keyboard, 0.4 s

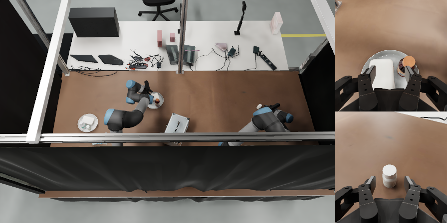R 889 1988 1034, -41 62 67, 85 0 52, 52. L -143 1912 1136, 58 80 14, 23 0 -97, 52. Camera 2055, 0 89 45, 100 0 0

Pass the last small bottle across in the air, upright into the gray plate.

R> a3 f9 w5
